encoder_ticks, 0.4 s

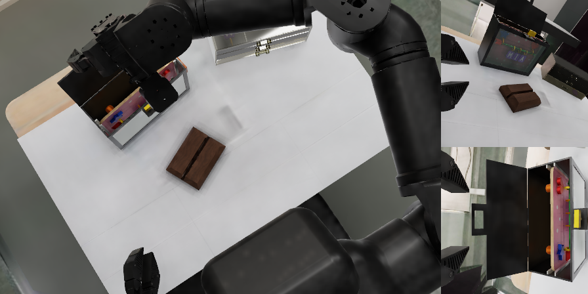R joints -96 -21 102 -81 36 -25 62, 585 19 301, 53 9 -84, -17 99 0, 77. L joints -39 84 -122 -135 -8 20 48, 203 176 131, 78 -44 -45, -60 -30 -74, 25. Camera 145 22 1338, 14 -9 -99, -54 -84 0
954,1807,3205,1121,2460,1758,2754,77,1607,3006,658,510,1954,2273,2596,25

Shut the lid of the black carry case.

964,1821,3214,1152,2479,1758,2731,73,1607,3006,658,510,1954,2273,2596,25
